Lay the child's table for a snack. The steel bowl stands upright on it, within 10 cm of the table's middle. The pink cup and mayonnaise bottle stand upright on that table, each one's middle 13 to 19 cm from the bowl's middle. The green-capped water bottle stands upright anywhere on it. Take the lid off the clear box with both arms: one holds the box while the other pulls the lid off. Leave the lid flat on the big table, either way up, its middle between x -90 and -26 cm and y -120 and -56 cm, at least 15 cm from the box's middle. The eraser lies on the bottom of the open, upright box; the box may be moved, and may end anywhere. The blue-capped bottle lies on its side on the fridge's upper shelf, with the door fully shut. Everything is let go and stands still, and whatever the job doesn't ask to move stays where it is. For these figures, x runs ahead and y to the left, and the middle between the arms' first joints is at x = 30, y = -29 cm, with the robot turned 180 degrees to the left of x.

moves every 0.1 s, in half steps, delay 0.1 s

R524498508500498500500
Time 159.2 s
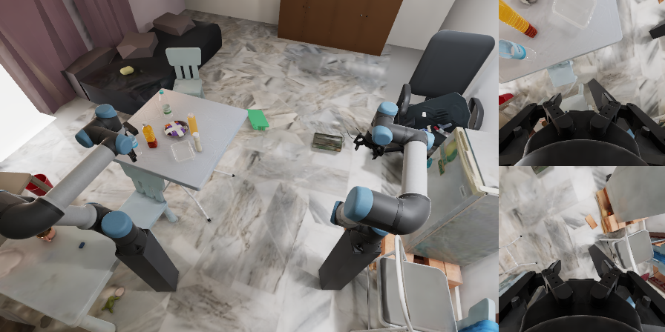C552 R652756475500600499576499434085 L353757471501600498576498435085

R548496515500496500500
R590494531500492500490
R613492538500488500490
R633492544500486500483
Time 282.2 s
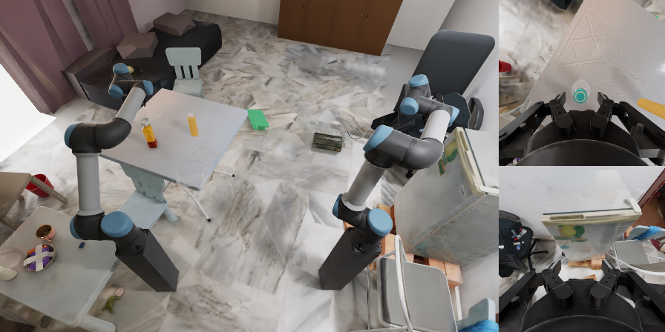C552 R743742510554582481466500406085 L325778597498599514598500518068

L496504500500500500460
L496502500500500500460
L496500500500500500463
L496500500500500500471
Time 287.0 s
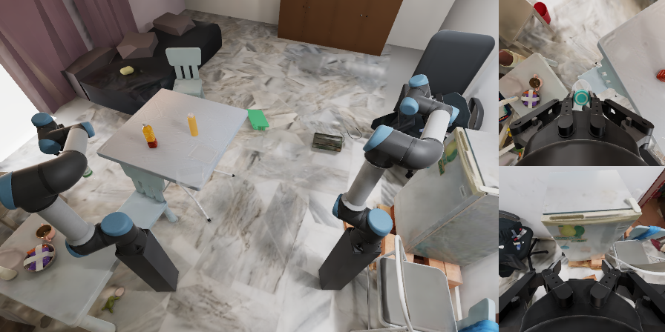C552 R743742510554582481466500406085 L261776482492599511579500561029

L444548367500476500490
L446552367500476500490
L448554367500478500490
L448554367500478500490
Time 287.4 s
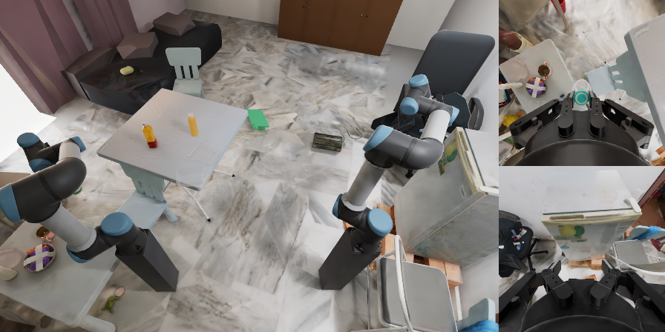C552 R743742510554582481466500406085 L251785458490599510569500572029

L448556367500476500490
L448556367500476500490
L450558365500476500490
L456560365500478500490
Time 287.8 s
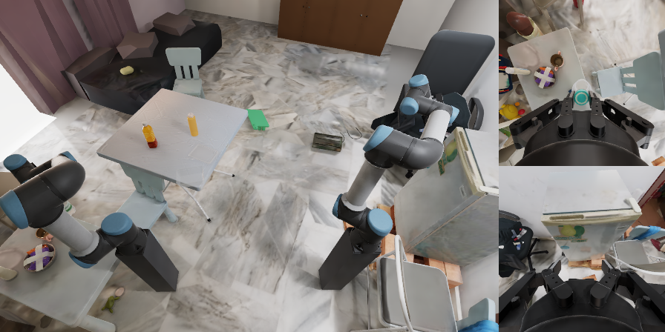C552 R743742510554582481466500406085 L242795434488599509558500582029

L462562363500476498490
L472566362498476498490
L478566360498476498490
L492568360498478498490
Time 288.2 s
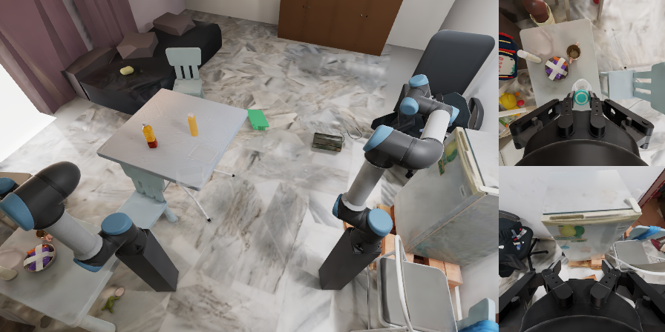C552 R743742510554582481466500406085 L236806409487599507545500589029

L500568360500478498490
L516570362500478498490
L524572364500478500490
L528584374500482500490
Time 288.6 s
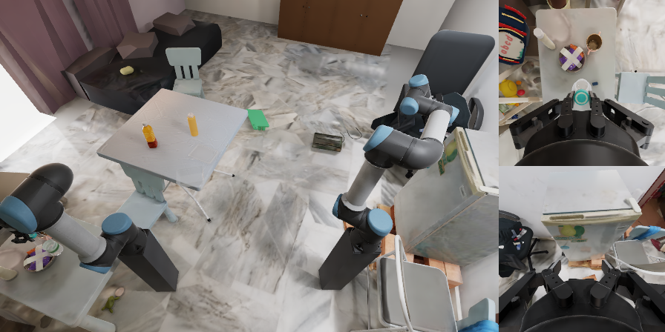C552 R743742510554582481466500406085 L237817384486599505532500595029

L526594380500484498490
L519608414500490498490
L513614444
L508596476
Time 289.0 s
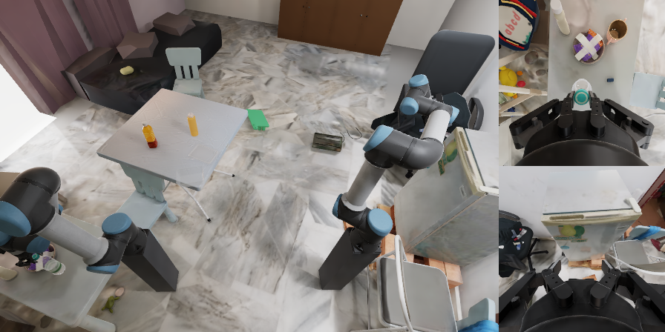C552 R743742510554582481466500406085 L240835367486599504525500597029

L508570488
L504534496500500498526
L504518498500500498526
L502506498500500498526
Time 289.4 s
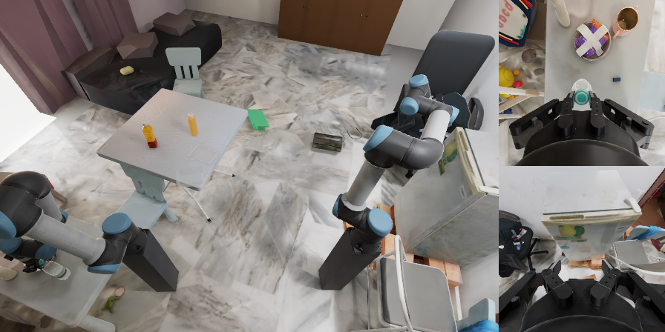C552 R743742510554582481466500406085 L241843366486599504526500597035

L504506498500500498520
L504506498500500498508
L502506498
L502504500
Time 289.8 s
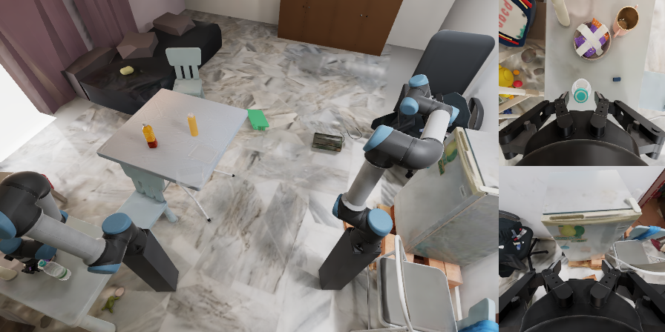C552 R743742510554582481466500406085 L241844366486599504526500597055

hold
hold
hold
hold
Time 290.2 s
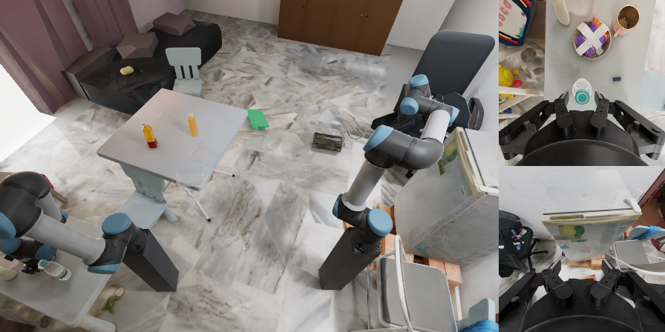C552 R743742510554582481466500406085 L241844366487599504526500597055

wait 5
L500474500
L500446500
L503434534498498498505
L505440570498496496505
L510482614498496492512
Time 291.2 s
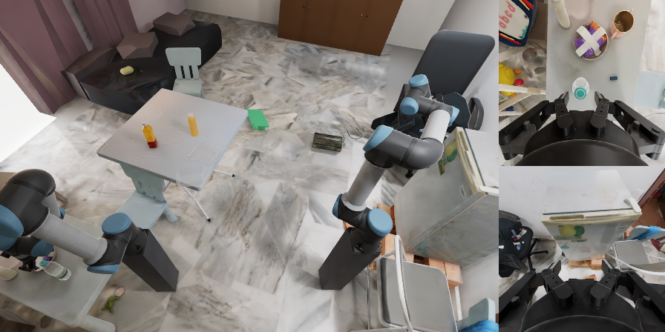C552 R743742510554582481466500406085 L242834374489599503524500597060

L512514630498496490507
L516546640498496488514
L516552636496494490508
L514576622498496490512
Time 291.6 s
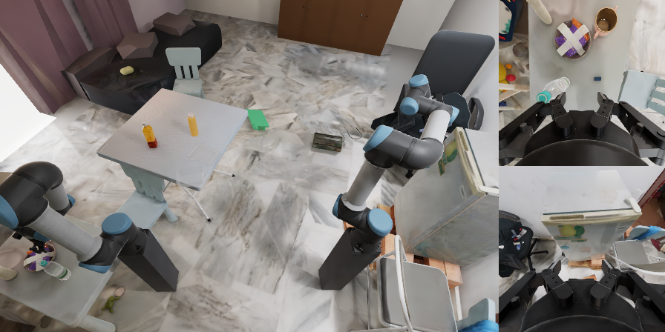C552 R743742510554582481466500406085 L245840395496600502521499598074

L512594610498496492506
L507620574498498494506
L505634548
L500640518
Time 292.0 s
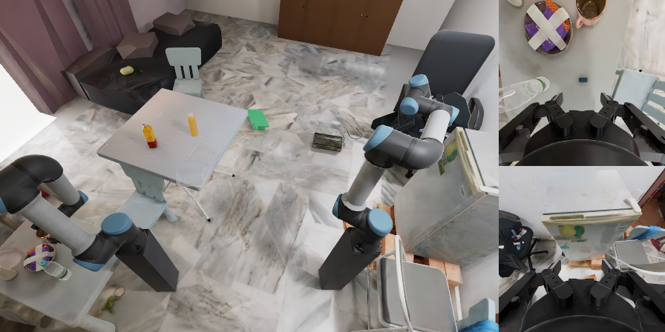C552 R743742510554582481466500406085 L247860410500600500519500598080

L498634510
L498604502
L498576502
L498534502
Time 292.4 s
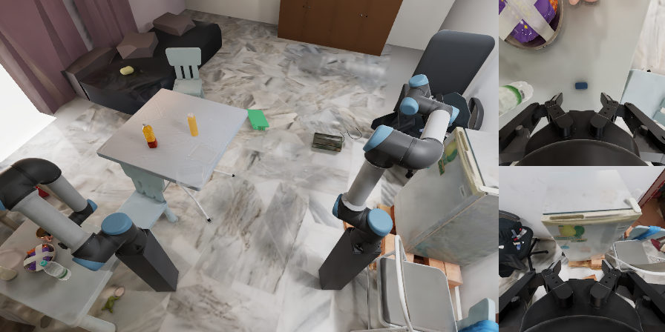C552 R743742510554582481466500406085 L247882411500600500519500598080

L496514502
L496500502
L496498502
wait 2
L498528500500498500489
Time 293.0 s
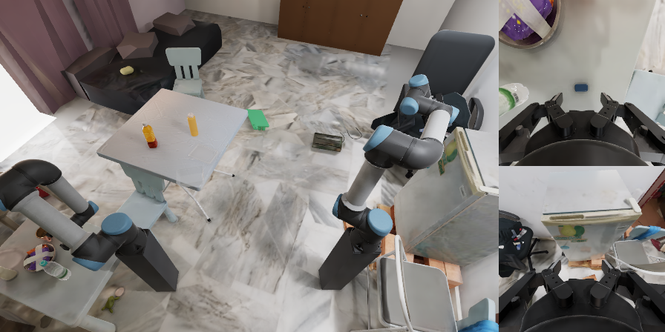C552 R743742510554582481466500406085 L247883411500600500519500598080

L496556500500496500489
L498568500500496500481
L498556500500498500491
L500532498500500500460
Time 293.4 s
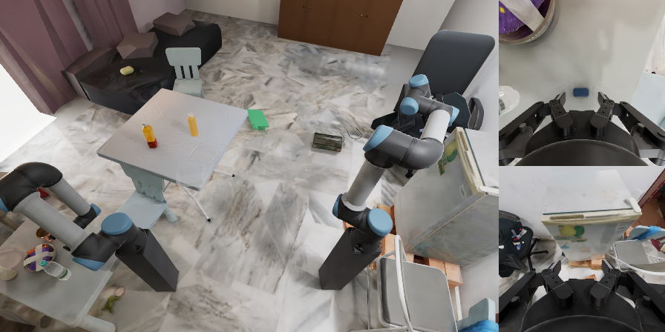C552 R743742510554582481466500406085 L246892411500600500518500598061

L500514498500500500460
L500500498500500500460
L500500498500500500460
L500500498500500500465
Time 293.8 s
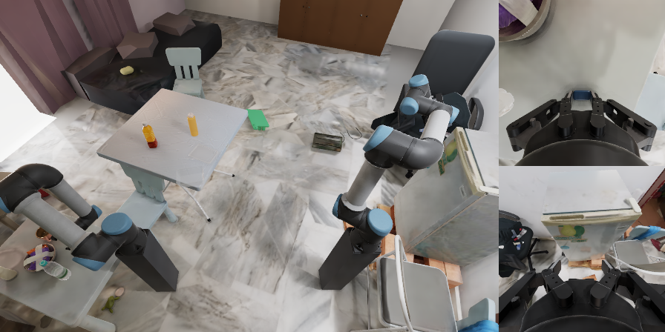C552 R743742510554582481466500406085 L246894411500600500518500598035

L500500498502500500465
L500500498500500500465
hold
hold
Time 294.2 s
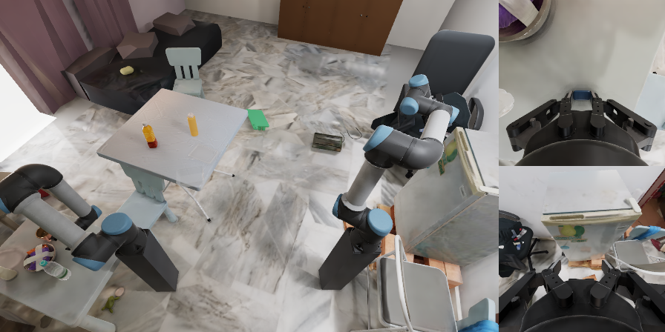C552 R743742510554582481466500406085 L246894411500600500518500598035

hold
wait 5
L500472500
L500446500
L506398504
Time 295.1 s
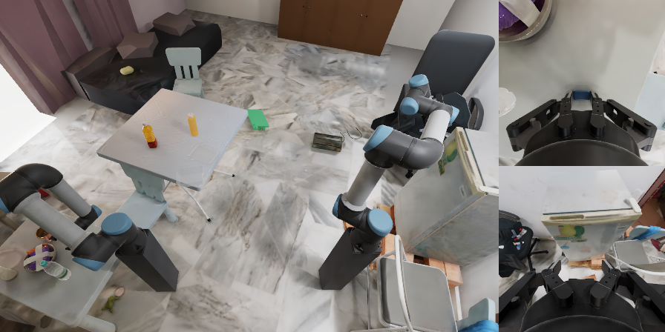C552 R743742510554582481466500406085 L246890411500600500518500598035

L510374508
L522352514
L532354518
L540354521
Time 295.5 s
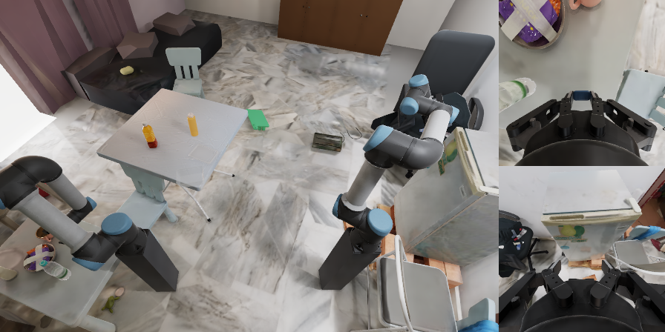C552 R743742510554582481466500406085 L250866412500600500518500598035

L540354523
L546356527
L554360529502504500490
L573372539502508500490
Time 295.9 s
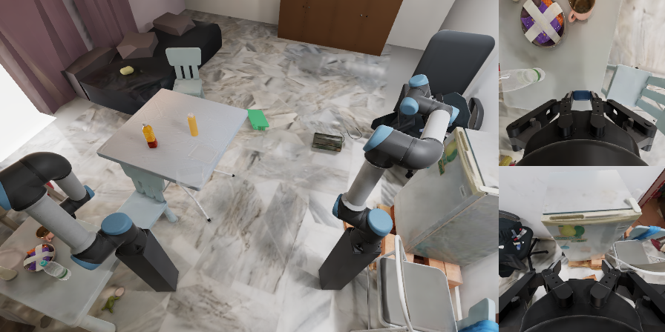C552 R743742510554582481466500406085 L260837418500600500519500598035

L585384545500514500490
L603406554500518500490
L613420556500522500490
L625442562500524500490
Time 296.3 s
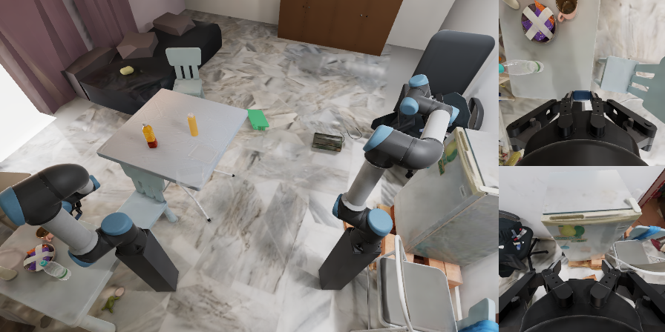C552 R743742510554582481466500406085 L279820427501600500531500595035

L629454564500526502490
L631466566500528502490
L633466564500530500490
L633466564500532500490
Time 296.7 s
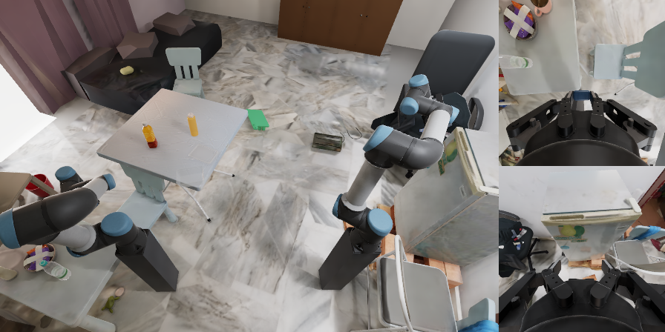C552 R743742510554582481466500406085 L303813439500600500547500588035

L635464562500532500490
L635464560500532500490
L635462558500532500490
L635460558500532500490
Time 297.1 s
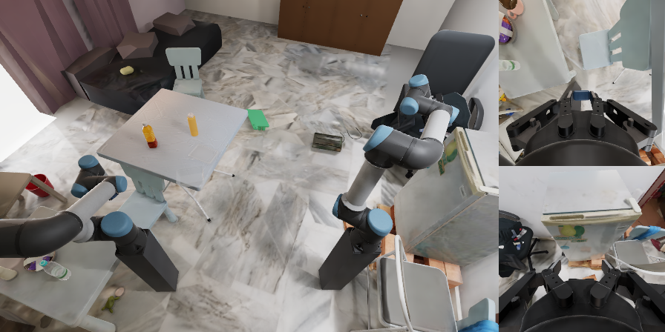C552 R743742510554582481466500406085 L325807448500600500562500578035

L635458558500532500490
L635456556500534500490
L637454556502536500490
L637454554502536500490
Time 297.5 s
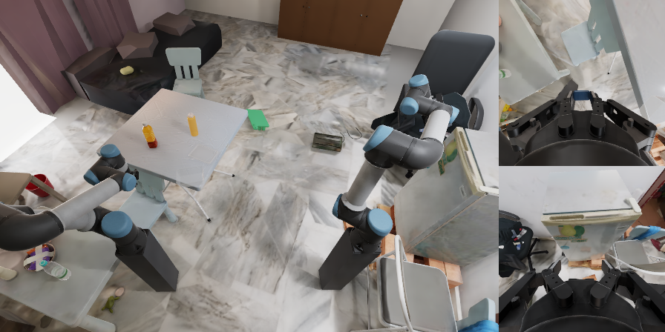C552 R743742510554582481466500406085 L352799460500600500579500561035

L637454554500536500490
L637454552500536500490
L637454552500536500490
L637456550500536500490
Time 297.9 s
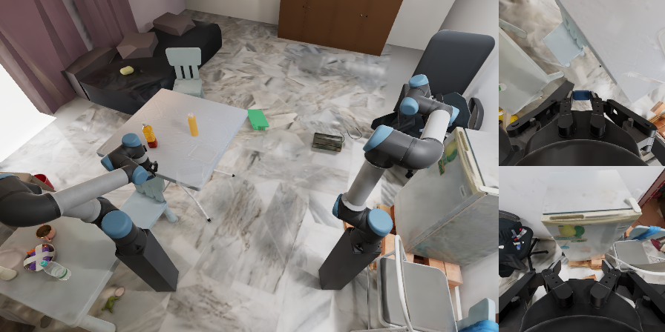C552 R743742510554582481466500406085 L374792468500600500590499544035

L637458552500536502490
L641478550500534502490
L641498552500530500490
L625542544500518500490
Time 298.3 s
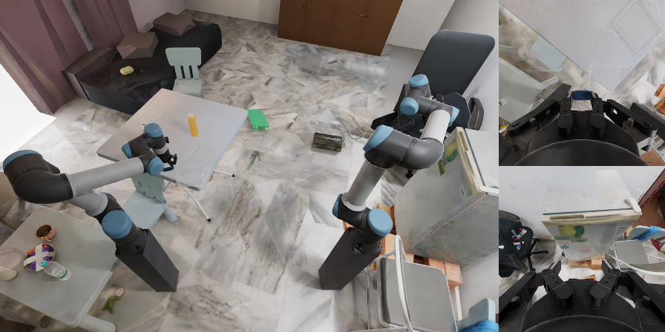C552 R743742510554582481466500406085 L402788479500600500597500522035

L609570538500510500490
L576574525
L554556519
L526526510
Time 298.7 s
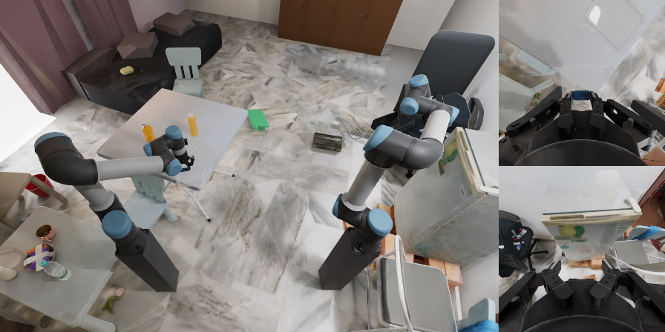C552 R743742510554582481466500406085 L415800483500600500598500520035

L514510504
L504498500
L504498500
L504498502
L504498502
hold
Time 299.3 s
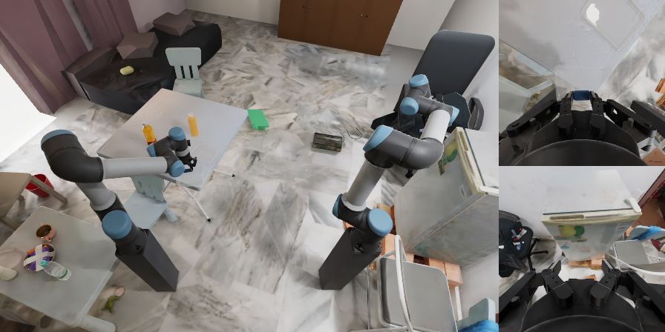C552 R743742510554582481466500406085 L416800483500600500598500520035

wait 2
L500528506
L500556510
L498596516
L498614518
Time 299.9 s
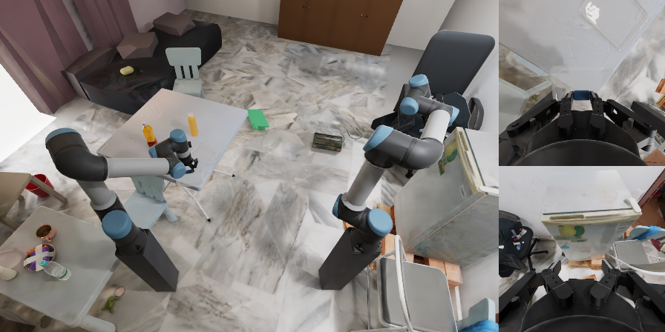C552 R743742510554582481466500406085 L417808485500600500598500519035

L496602514
L494576506
L494538500500498500514
L494520500500498500513
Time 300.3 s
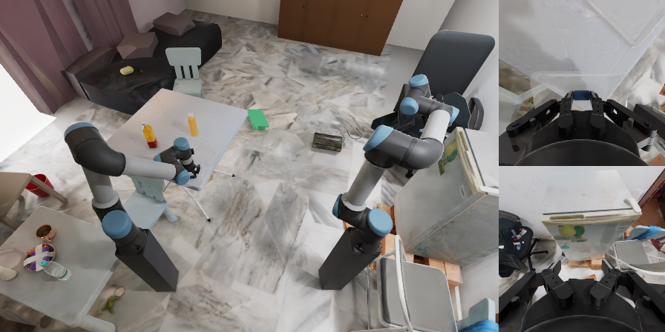C552 R743742510554582481466500406085 L417823487500600500598500520037

L494504500500500500513
L494502500498500500509
L494502500
L496502500
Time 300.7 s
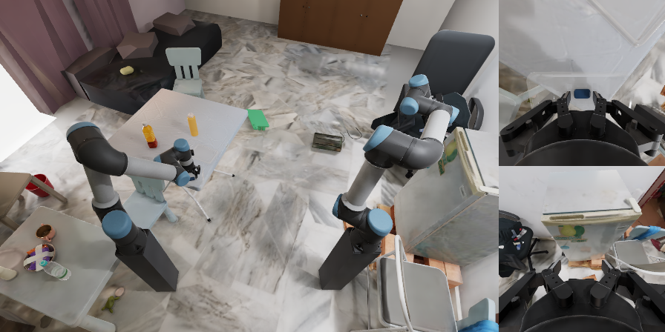C552 R743742510554582481466500406085 L417824487500600500598500520048

hold
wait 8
L500476500
L500452500
L500412500502500500506
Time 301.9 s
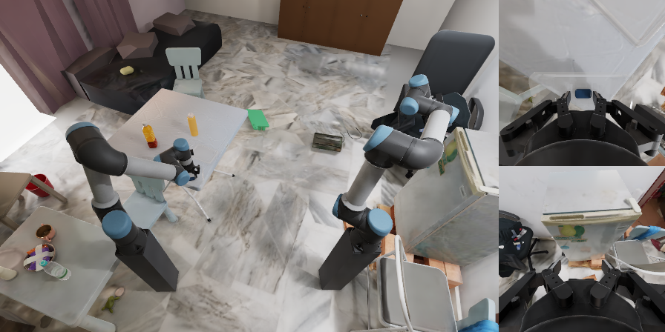C552 R743742510554582481466500406085 L416820487500600499598500520048

L502388502502500500506
L502372502502500500510
L504374502
L504402502502500498505
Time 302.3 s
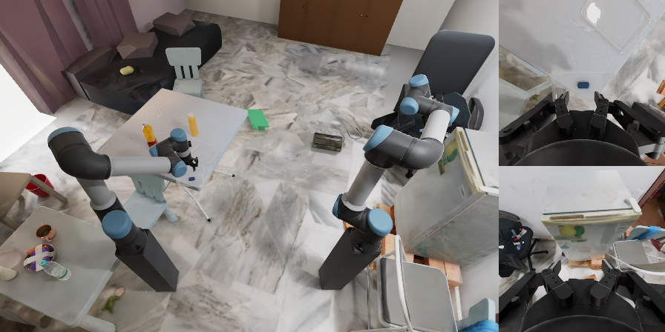C552 R743742510554582481466500406085 L416800486499600499598501520058

L504426502
L504464502
L504480502
L504494502
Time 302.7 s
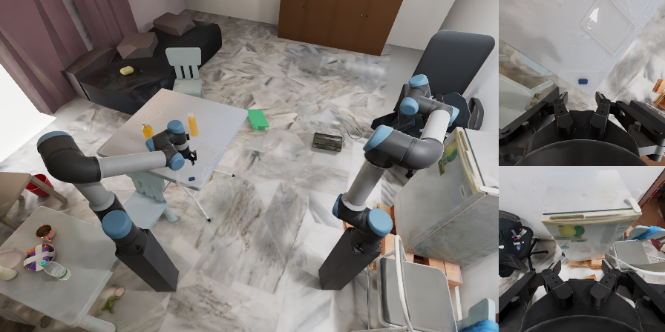C552 R743742510554582481466500406085 L416792486500600500598500520059

L504494502
L504494502
L502494502
L502496500
hold
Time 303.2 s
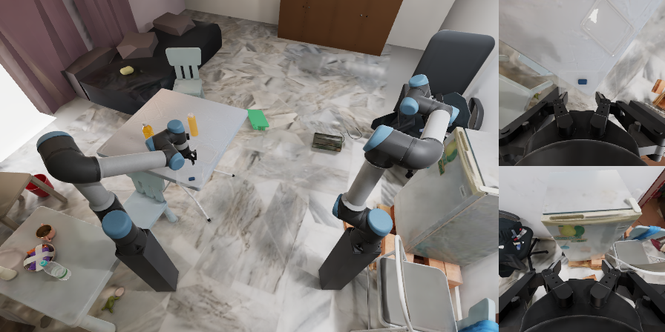C552 R743742510554582481466500406085 L416791487500600500598500520059

hold
hold
hold
hold
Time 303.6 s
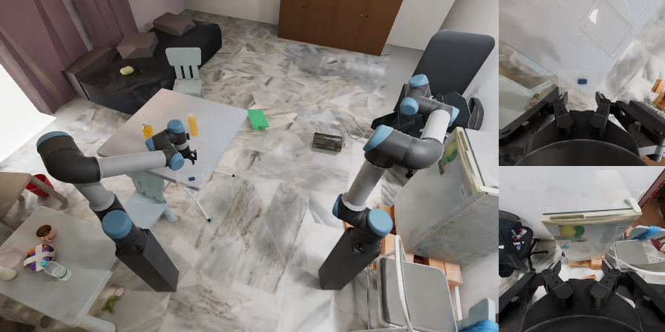C552 R743742510554582481466500406085 L416791487500600500598500520059

hold
hold
hold
hold
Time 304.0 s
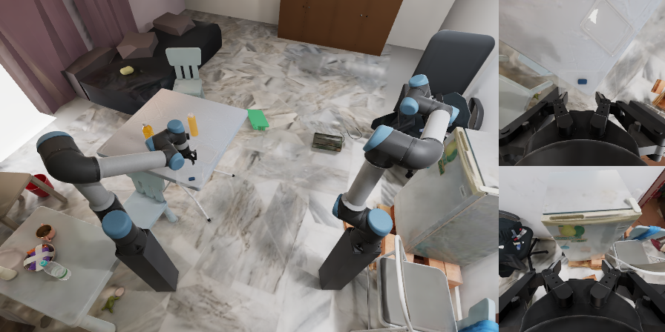C552 R743742510554582481466500406085 L416791487500600500598500520059

hold
hold
hold
hold
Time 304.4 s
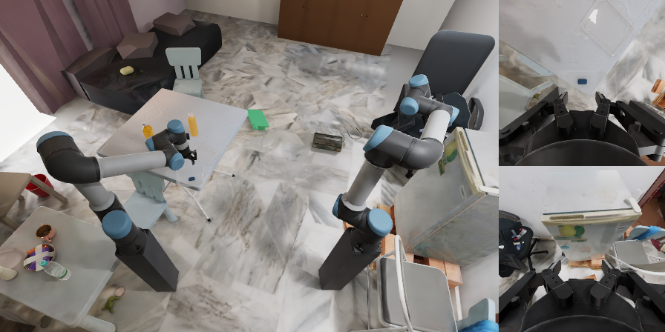C552 R743742510554582481466500406085 L416791487500600500598500520059

done
